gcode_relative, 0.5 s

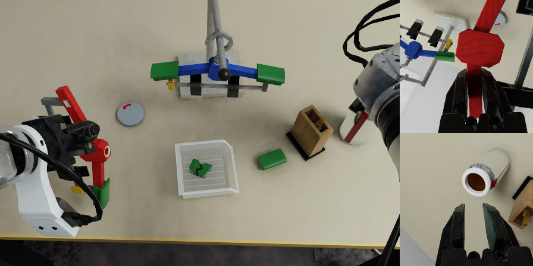R 397 -269 165, 39 -32 -86, -62 60 -50, 20. L 321 148 192, 61 -35 -71, 5 91 -41, 14. Camera 68 -2 670, 46 0 -89, 0 -100 0

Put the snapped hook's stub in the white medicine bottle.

T1 G91 G1 X-29.2 Y14.0 Z8.8 A10.3 B-3.1 C-18.2 S46.9
T2 G91 G1 X0.0 Y0.0 Z0.0 A0.0 B0.0 C0.0 S0.0
